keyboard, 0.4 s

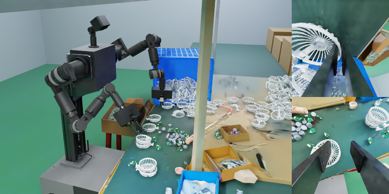R -42 738 1441, 55 76 -35, -53 0 -85, 37. L 127 819 2075, 3 94 34, -100 0 10, 6. Camera 856, 0 34 94, 100 0 0

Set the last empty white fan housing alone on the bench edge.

L> a3 r3 s8 x5
